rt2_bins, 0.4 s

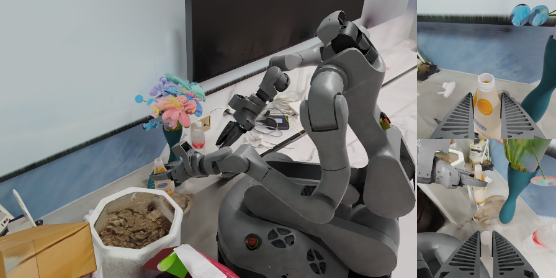R 377 -38 222, 48 48 -74, 69 -72 -2, 25. L 547 164 185, 84 -16 -51, -18 -98 0, 60. Camera -94 1233 1180, 31 -76 -56, -92 -38 0

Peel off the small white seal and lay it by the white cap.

0 131 107 104 123 133 114 212 172 147 127 128 127 152 212
